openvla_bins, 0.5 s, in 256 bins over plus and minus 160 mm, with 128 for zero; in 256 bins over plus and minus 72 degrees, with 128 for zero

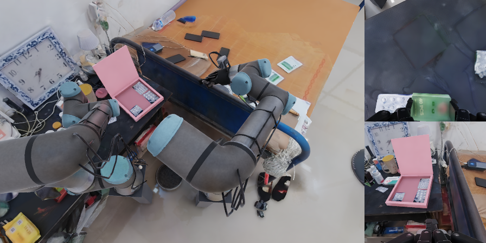R 95 -195 981, -71 3 70, 52 -65 55, 1. L -472 11 1100, -2 47 88, -89 40 -23, 54. Camera 1042, 2 -47 -88

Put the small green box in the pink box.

128 128 128 128 128 128 1 218 75 157 128 120 113 41
